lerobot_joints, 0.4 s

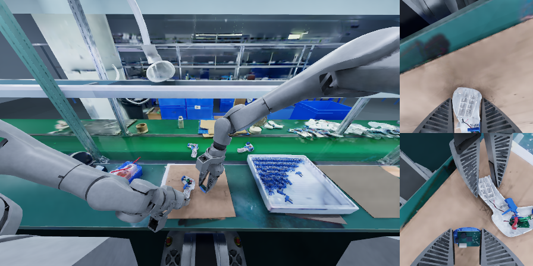R joints 42 -26 -135 -111 45 -13 40, 224 4 71, -17 24 -95, 77 64 2, 40. L joints -27 64 154 -150 86 2 -56, 190 105 25, 45 -24 -86, 42 91 -3, 41. Base. Camera -113 27 617, 84 0 -55, 0 -100 0
{"right_j1.pos": 42.0, "right_j2.pos": -25.6, "right_j3.pos": -135.5, "right_j4.pos": -110.7, "right_j5.pos": 44.7, "right_j6.pos": -12.8, "right_j7.pos": 40.0, "right_grip.pos": 33, "left_j1.pos": -27.4, "left_j2.pos": 63.9, "left_j3.pos": 153.8, "left_j4.pos": -149.7, "left_j5.pos": 86.4, "left_j6.pos": 2.0, "left_j7.pos": -55.9, "left_grip.pos": 34, "forward.pos": 0.0, "left.pos": 0.0, "turn_left.pos": 0.0}

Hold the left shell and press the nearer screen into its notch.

{"right_j1.pos": 32.6, "right_j2.pos": -46.4, "right_j3.pos": -136.3, "right_j4.pos": -109.4, "right_j5.pos": 51.0, "right_j6.pos": -1.5, "right_j7.pos": 32.7, "right_grip.pos": 29, "left_j1.pos": -27.4, "left_j2.pos": 63.9, "left_j3.pos": 153.8, "left_j4.pos": -149.7, "left_j5.pos": 86.4, "left_j6.pos": 2.0, "left_j7.pos": -55.9, "left_grip.pos": 29, "forward.pos": 0.0, "left.pos": 0.0, "turn_left.pos": 0.0}
